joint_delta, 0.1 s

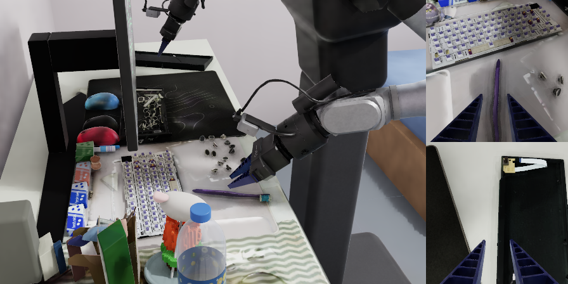R joints -43 -87 98 -55 -9 -20 23, 316 -678 59, 50 -17 -85, -33 -94 -1, 36. L joints 40 20 -27 -129 -9 27 82, 232 137 47, 74 -24 -63, -31 -95 -1, 37. Camera 444 1051 688, -16 -85 -50, -98 18 0

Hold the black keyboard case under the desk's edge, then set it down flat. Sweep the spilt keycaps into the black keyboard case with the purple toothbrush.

R476516534534518482541499 L500500500500500500500499
